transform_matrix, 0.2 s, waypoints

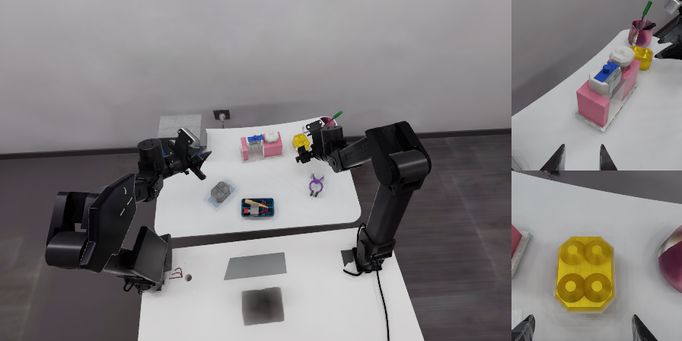R 411 -220 63, 67 22 -70, 32 -95 1, 63. L 350 135 194, 56 -73 -39, -79 -62 1, 21. Camera -115 12 931, 46 -3 -89, -10 -100 -2
right matrix: 0.665 0.320 0.674 0.411 0.231 -0.947 0.222 -0.220 0.710 0.008 -0.704 0.063; gripper: 0.063
left matrix: 0.252 -0.788 0.562 0.350 -0.304 -0.616 -0.727 0.135 0.919 0.013 -0.395 0.194; gripper: 0.021

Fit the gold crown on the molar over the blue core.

right matrix: 0.664 0.320 0.675 0.411 0.232 -0.947 0.222 -0.220 0.711 0.009 -0.703 0.063; gripper: 0.064
left matrix: 0.204 -0.819 0.537 0.346 -0.292 -0.574 -0.765 0.127 0.934 -0.001 -0.356 0.205; gripper: 0.022
